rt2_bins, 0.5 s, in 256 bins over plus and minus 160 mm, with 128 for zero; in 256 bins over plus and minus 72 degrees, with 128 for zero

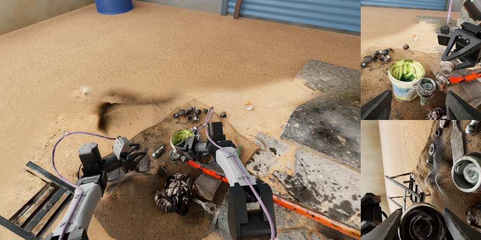R 412 -6 255, 23 87 -44, -7 -43 -90, 38. L 369 150 308, 63 -76 -16, -75 -65 9, 50. Camera -44 -39 925, 69 4 -73, 4 -100 -2

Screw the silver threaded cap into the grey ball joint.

0 130 154 136 147 129 136 254 133 123 126 124 122 123 113
